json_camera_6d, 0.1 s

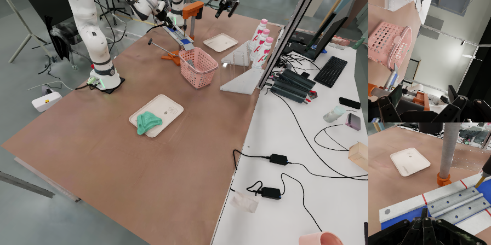R -73 -731 1307, 66 36 67, 14 81 -57, 0. L 256 -819 1222, -42 72 -55, 36 -42 -83, 88. Camera 858, 5 -58 -81
{"right": {"position": [-0.073, -0.731, 1.307], "rotation": [0.742, -0.468, -0.480, 0.141, 0.809, -0.571], "gripper": 0.000}, "left": {"position": [0.256, -0.819, 1.222], "rotation": [0.831, 0.550, 0.082, 0.359, -0.419, -0.834], "gripper": 0.088}}

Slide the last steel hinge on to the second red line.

{"right": {"position": [-0.060, -0.712, 1.293], "rotation": [0.742, -0.452, -0.496, 0.116, 0.814, -0.569], "gripper": 0.000}, "left": {"position": [0.256, -0.819, 1.222], "rotation": [0.831, 0.550, 0.082, 0.359, -0.419, -0.834], "gripper": 0.088}}
